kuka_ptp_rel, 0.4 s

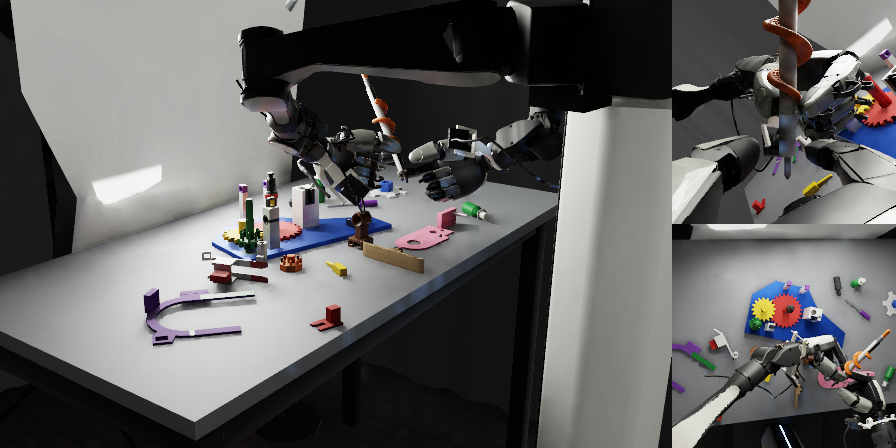R joints -67 -61 24 59 79 0, 304 -82 152, 46 87 15, 67 -23 -71, 34, tips -12 -101 80, -12 -42 86, -23 -74 14, -41 -74 7, -58 -73 -5. L joints 27 -80 75 -67 22 44, 335 -78 174, -56 -80 21, 50 -53 -68, 14, tips 14 -91 76, 14 -51 76, 18 -72 14, 35 -73 4, 53 -71 -3. Camera -527 1046 492, 64 -71 -31, -74 -67 0

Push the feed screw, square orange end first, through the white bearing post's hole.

R: PTP_REL {A1 2.69, A2 -1.05, A3 0.32, A4 2.14, A5 -0.44, A6 -2.30}
R: GRIP(32.7)
L: GRIP(0.0)
